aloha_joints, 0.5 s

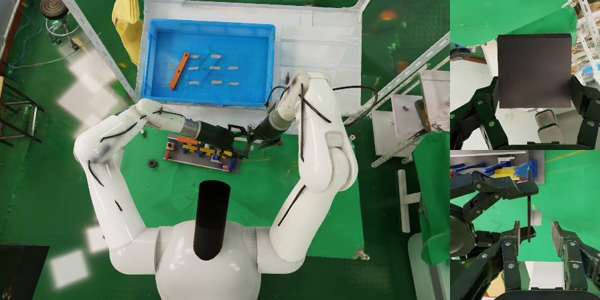R joints -3 79 12 56 -3 -91 107, 363 -161 389, 0 21 -98, -24 -95 -21, 36. L joints -137 68 125 -67 1 57 -157, 368 -149 339, -11 -85 -52, 91 -30 30, 77. Camera 40 -42 1347, 30 -1 -95, -1 -100 1
[-2.393, 1.179, 2.181, -1.171, 0.023, 0.988, -2.736, 0.80, -0.059, 1.383, 0.215, 0.974, -0.052, -1.580, 1.871, 0.38]

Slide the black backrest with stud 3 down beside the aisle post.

[-2.392, 1.179, 2.179, -1.172, 0.026, 0.988, -2.737, 0.38, -0.073, 1.397, 0.215, 1.045, -0.051, -1.501, 1.881, 0.39]
